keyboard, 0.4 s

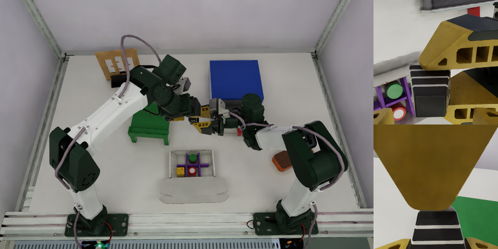R 24 783 464, -100 7 5, 4 -12 99, 30. L 0 746 457, 50 86 8, 87 -49 -10, 47. Camera 954, -1 87 50, 100 1 0

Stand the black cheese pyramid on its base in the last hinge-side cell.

R> x5 L> d4 f6
